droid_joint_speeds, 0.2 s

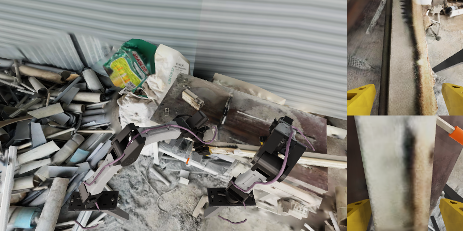R joints -42 91 54 -48 8 56, 189 -512 38, -3 -15 -99, -99 16 1, 78. L joints -59 137 110 -26 26 31, 237 -236 54, -11 -69 -72, -99 16 0, 77. Camera -162 -33 905, 56 -3 -83, -3 -100 1

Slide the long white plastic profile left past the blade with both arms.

[0.03, -0.20, 0.39, -0.62, 0.00, 0.03, 0.17, 0.04, -0.23, 0.23, -0.45, 0.02, 0.04, 0.17]
